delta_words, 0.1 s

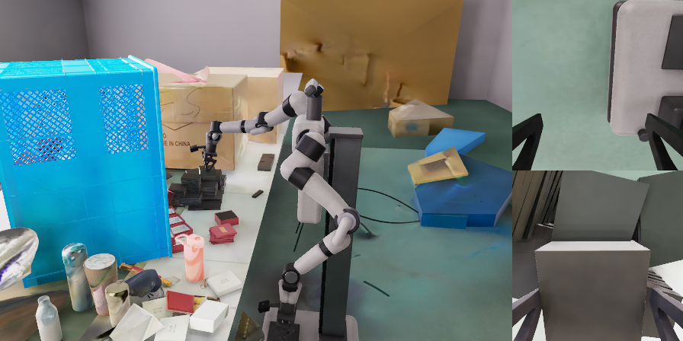R -265 748 2108, -22 98 -4, -22 -1 98, 89. L 110 1117 1282, -7 100 1, 16 0 99, 89. Base. Camera 891, 0 34 94, 100 0 0

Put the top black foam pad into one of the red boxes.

R down 1 near 1 tipaway 0 close 5 B500500500
